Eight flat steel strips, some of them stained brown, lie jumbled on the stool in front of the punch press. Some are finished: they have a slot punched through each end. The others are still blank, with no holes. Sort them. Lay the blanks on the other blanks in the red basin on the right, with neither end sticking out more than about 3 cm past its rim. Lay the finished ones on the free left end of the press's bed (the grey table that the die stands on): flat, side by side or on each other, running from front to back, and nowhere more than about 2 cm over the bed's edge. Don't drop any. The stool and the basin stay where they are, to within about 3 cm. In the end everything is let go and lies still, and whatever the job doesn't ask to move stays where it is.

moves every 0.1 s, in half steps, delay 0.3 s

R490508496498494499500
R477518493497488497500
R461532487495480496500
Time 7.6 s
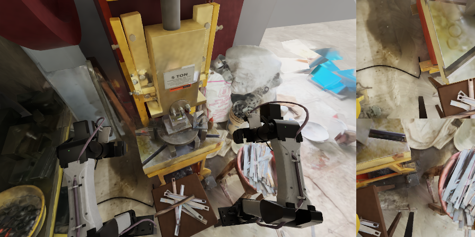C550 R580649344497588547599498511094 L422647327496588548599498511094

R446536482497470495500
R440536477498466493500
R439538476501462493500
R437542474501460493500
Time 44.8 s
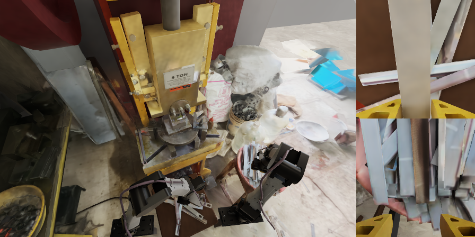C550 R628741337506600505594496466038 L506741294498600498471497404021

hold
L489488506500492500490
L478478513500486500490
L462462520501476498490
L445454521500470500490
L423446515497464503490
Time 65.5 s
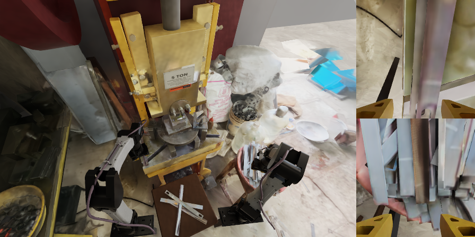C550 R628741337506600505594496466038 L443697340501600508591496542038

L558512431508472488500
L561516434506472487500
L562522438502472486500
L564526439502472486500
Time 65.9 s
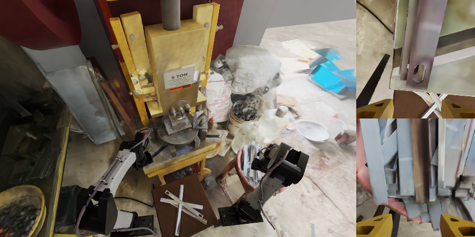C550 R628741337506600505594496466038 L451698328503599514586490550038

L564532445500472484516
L564536445499472483516
L562540448498470485508
L562542448496472483500
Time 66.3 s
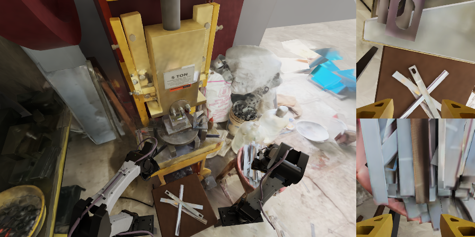C550 R628741337506600505594496466038 L461701319507598517580484557042

L559544451495472482500
L555546452493472483500
L553550451493472483500
L553556451490472484500
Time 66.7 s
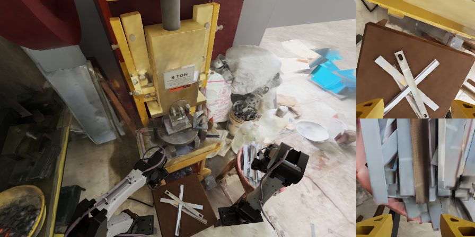C550 R628741337506600505594496466038 L472708313512597519573478564054

L548564449488474487500
L543568447485474487500
L540570445485474487500
L537570445485474487500
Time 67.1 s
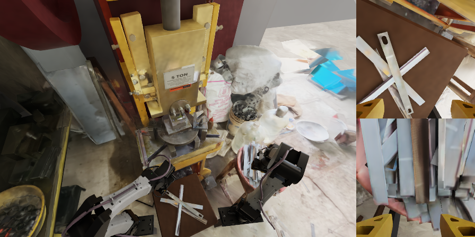C550 R628741337506600505594496466038 L483715308520596522564471571054

L530572447485476490500
L521570452487480491500
L509556460487484494500
L496550468486488504500
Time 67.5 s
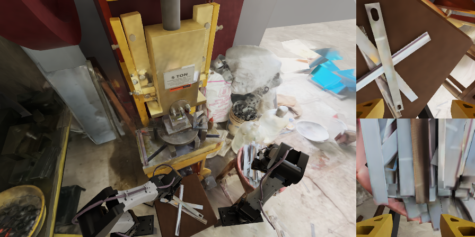C550 R628741337506600505594496466038 L491725303526594522555467577054

L493544475485494511500
L494542479487498512500
L502530486491500508500
L511514494495500503500
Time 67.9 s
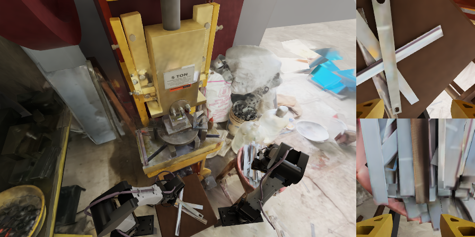C550 R628741337506600505594496466038 L493734299526595519549470582054

L512510495
L512510495496500502500
L509514492495500503500
L509516492493500505500
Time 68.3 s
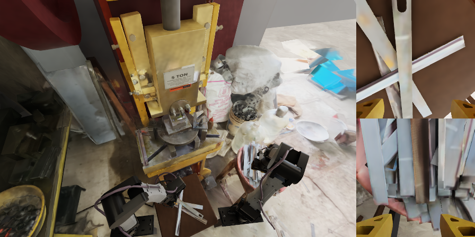C550 R628741337506600505594496466038 L492740297519597514550478584054

L508516491493500505500
L508510491
L508504491
L508500491
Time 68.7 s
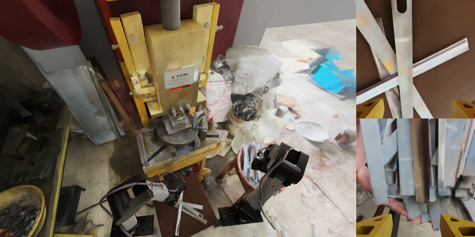C550 R628741337506600505594496466038 L492742298517598513550481584054

L506500490
L506500490
L506500490
L504500493
L502500494
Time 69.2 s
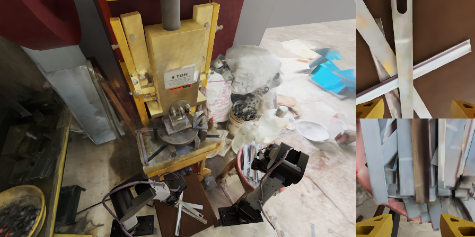C550 R628741337506600505594496466038 L492743298516598512550482584054

L501500496
hold
hold
hold
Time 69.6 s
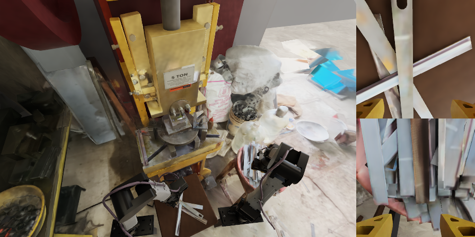C550 R628741337506600505594496466038 L493743297516598512550481585054

L500528497493502508500
L500558494488502516500
L497576492486502522500
L497576495486502522500
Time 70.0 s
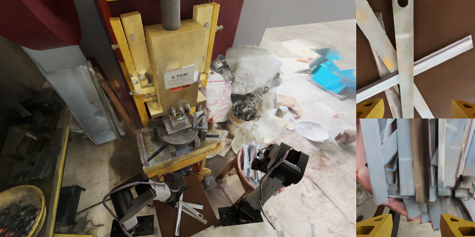C550 R628741337506600505594496466038 L493744297516598511550482585054

L500556500490500515500
L500540503494500510500
L497520500
L497510500
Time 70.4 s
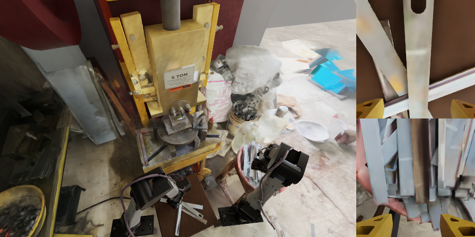C550 R628741337506600505594496466038 L493756296504600502552496585054

L496502499
L496502499
L496506499
L496510499
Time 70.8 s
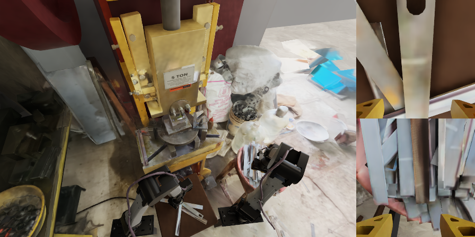C550 R628741337506600505594496466038 L494759296501600500552499585054

L496514499497500503500
L497514500
L500514503499500502500
L499514502
L499510502
L497508500
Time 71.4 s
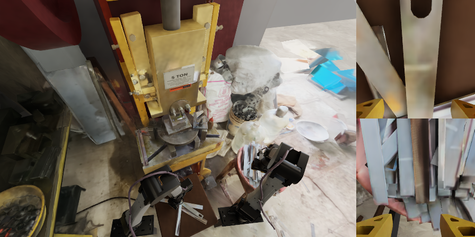C550 R628741337506600505594496466038 L493761295499600499552501585054

L497508500500500503460
L497508500500500503460
L491508495497500503467
L490508494497500503480
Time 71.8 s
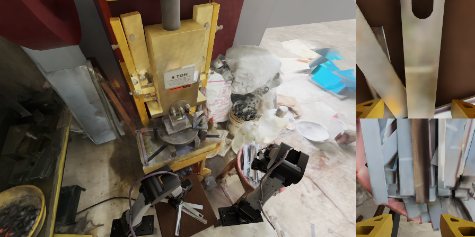C550 R628741337506600505594496466038 L493762296499600499552501585044

L490508494497500503481
L490508494497500503481
L490496494
L490482494
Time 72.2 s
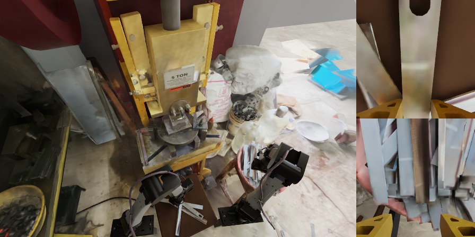C550 R628741337506600505594496466038 L494762297500600500552500585021

L491458495
L493436496
L509410508505500494490
L521394516508500488490
L518400513508500488490
L519410514508500488490
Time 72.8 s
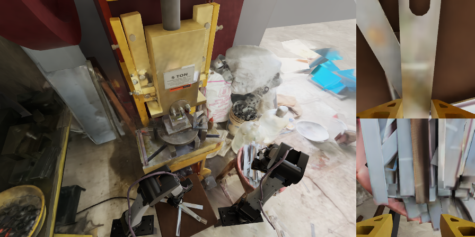C550 R628741337506600505594496466038 L490757294494600496552507585021

L519440514508500488490
L521460516508500488490
L521472516506500490490
L519476514506500490490
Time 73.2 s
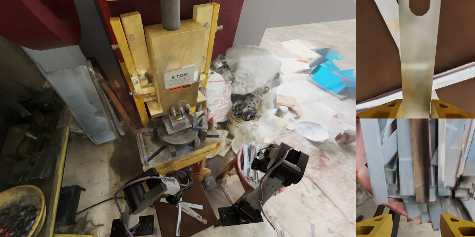C550 R628741337506600505594496466038 L490745294495600496552506585021

L519476514506500490490
L519476514506500490490
L516480512505500491490
L511488509
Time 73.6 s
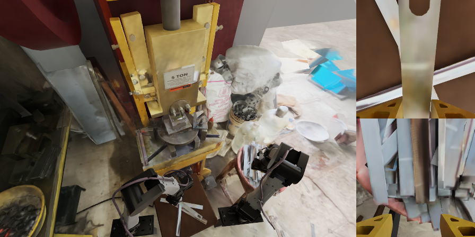C550 R628741337506600505594496466038 L491743294496600497552505585021

L506494505
L502496504
hold
hold
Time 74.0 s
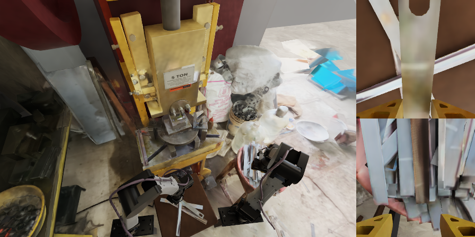C550 R628741337506600505594496466038 L493741295499600499552501585021

hold
hold
hold
R484500500 L496484502500502500490
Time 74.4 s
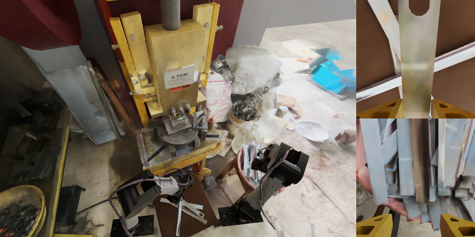C550 R628741337506600505594496466038 L493740296500600500552500585021

R469500499 L489468504500504500490
R444498497500500503500 L483444507501506498490
R428494501500498503500 L478430513503508497490
R446490504 L485446514503506497490
R452492503502500501500 L484448515504508495490
R449494501 L475442510501510498490
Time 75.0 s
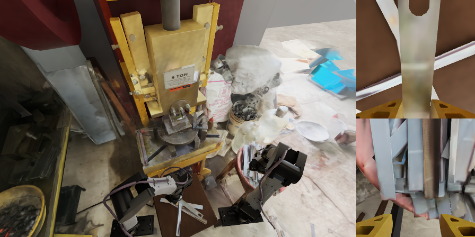C550 R622741336505600504594497466038 L491734295499600499553502585021

R441494501499500502500 L470432511501510498490
R439494500 L471428518504512495490
R440494498 L467430519505512497490
R439494494499502502500 L463432518505514497490
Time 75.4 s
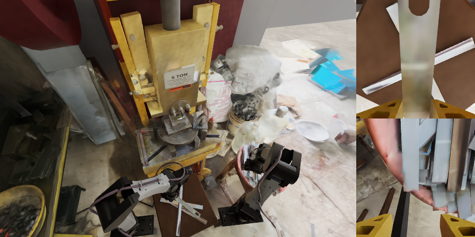C550 R614741336504600503595497468038 L487723296500600499556501583021

R437494496 L458436524505514497490
R436494494502502501500 L452438530505516497490
R440494493502502501500 L454448529506516500490
R436496492502502501500 L453456533506520500490
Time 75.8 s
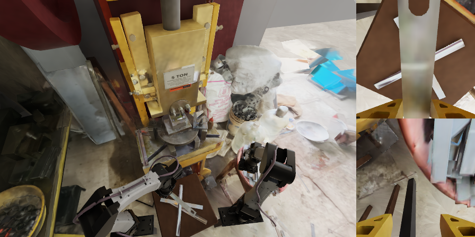C550 R604740336503600502595498470038 L480710298502600501559498581021

R429496493502500501500 L445460539504522501490
R443496493 L457474531503518503490
R440494493 L457478537504522501490
R431494490502504501500 L449482543503522503490
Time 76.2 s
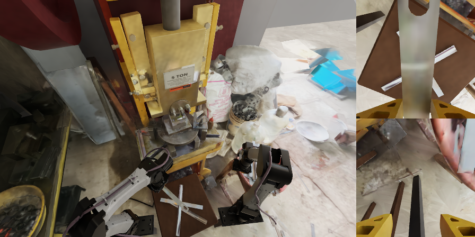C550 R594740335502600502596498472038 L472701303504600503562495578021

R416494487502500501500 L439484555505522504490
R414494483 L440490559503526505490
R416494480503504503500 L442500561499526507490
R418494479503504503500 L443506562496526507490
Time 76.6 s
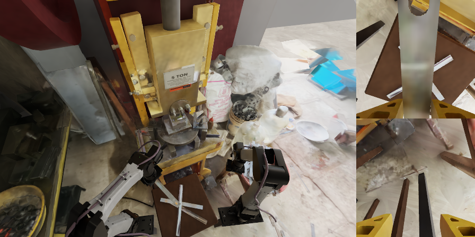C550 R583739334502600502597498475038 L464696310504600506566493574021

R418494476505504504500 L446510565496526507490
R416494474505504504500 L449510567496526507490
R417492473505504504516 L452512570495526506490
R419492471503506505516 L454514574496526505490
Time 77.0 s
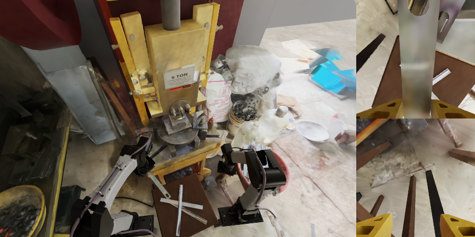C550 R569738331502600503598499479038 L454694320504600507572492569021

R420492470505506507508 L457514574496524505490
R421492466505506507500 L460516574496524505490
R421492463505504507500 L464516578495524503490
R422492461503504508500 L464516578493522505490
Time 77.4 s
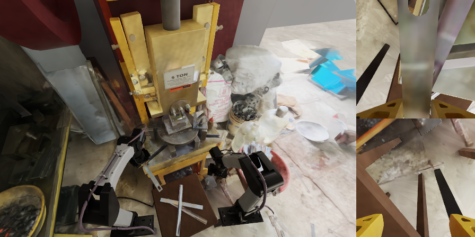C550 R554737328500600505598501482054 L446694331502600506579494561021

R424492460503504508500 L466516579492522503490
R424490460502504510500 L467518577492522503490
R422488461502504510500 L470520580492522503490
R420486464504504511500 L473522580490522502490
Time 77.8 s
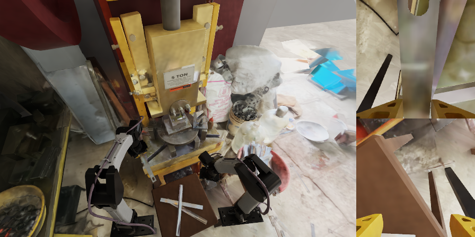C550 R541736322497600507599504485054 L441694345502600506584495553021

R416484469504504514500 L475524577490520502490
R412482471505504515500 L478526574490518502490
R411484468504504514500 L484530561493516502490
R414488465501504514500 L486532549493514502490
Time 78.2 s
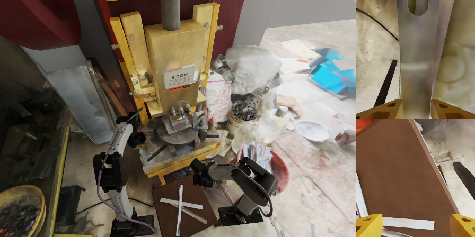C550 R530736314494600507599507488054 L437694359502600504589497545021

R417492462499504513500 L488536535493510502490
R422496458499502510500 L488540529493508502490
R420500454496502510500 L489544519492506501490
R419504456496502510500 L488546514492504501490
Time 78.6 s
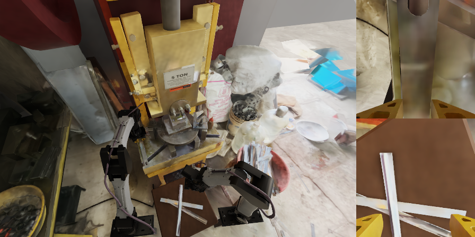C550 R516733308486599509598515490054 L436695369502600502593497538021

R437528466495504503500 L489544506492502501490
R454550473495504496500 L490540505493500502490
R478564486495504488500 L492536501493500502519
R488564492495504485500 L492534501493500502519
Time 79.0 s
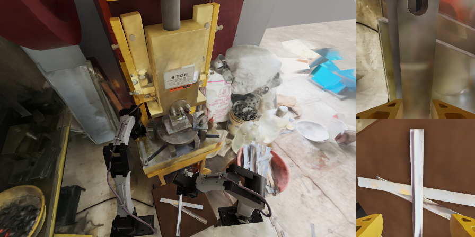C550 R504733301480598508598520492054 L436698372502600501594498535021

R490540499498502490500 L492534501493500502515
R489518501 L492534501493500502500
R486504501 L493522499493500502500
R487502499 L491508498493500502500
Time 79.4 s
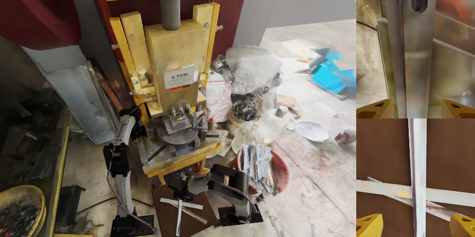C550 R501743298487599504599513490054 L436698372502600501594498535038

R490504499 L494484489499500502500
R493506499 L493462483
R494504500 L494450471506500502500
R496504502 L494438468511500502500
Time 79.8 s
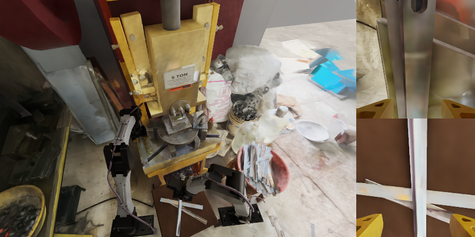C550 R501743298488599504599513490054 L436698372502600500594498535038

L494438468514500502500
L494454473511500502500
L493480478
L493490481
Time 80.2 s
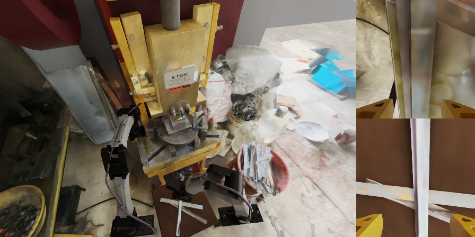C550 R500744298488599504599513490054 L436691368502600502594498534038

L495492482502500501500
L493486481
L493482481506500502500
L495482482506498502500
